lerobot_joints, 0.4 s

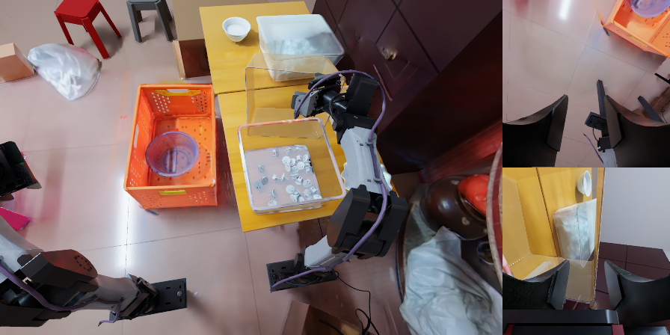R joints -20 96 79 -9 -40 -97, 504 -327 283, 87 36 -34, 37 -3 93, 53. L joints 38 97 111 -80 5 16, 272 439 272, 36 19 -91, 37 -93 -4, 54. Camera 2 -6 844, 41 -14 -90, -16 -98 8
{"right_j1.pos": -20.2, "right_j2.pos": 96.3, "right_j3.pos": 79.4, "right_j4.pos": -9.0, "right_j5.pos": -39.9, "right_j6.pos": -97.1, "right_grip.pos": 61, "left_j1.pos": 38.3, "left_j2.pos": 97.1, "left_j3.pos": 110.9, "left_j4.pos": -80.1, "left_j5.pos": 4.6, "left_j6.pos": 16.1, "left_grip.pos": 62}

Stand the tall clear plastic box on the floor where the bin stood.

{"right_j1.pos": -20.2, "right_j2.pos": 96.2, "right_j3.pos": 79.9, "right_j4.pos": -7.5, "right_j5.pos": -40.1, "right_j6.pos": -94.9, "right_grip.pos": 62, "left_j1.pos": 39.2, "left_j2.pos": 96.7, "left_j3.pos": 112.7, "left_j4.pos": -82.3, "left_j5.pos": 7.4, "left_j6.pos": 15.7, "left_grip.pos": 62}
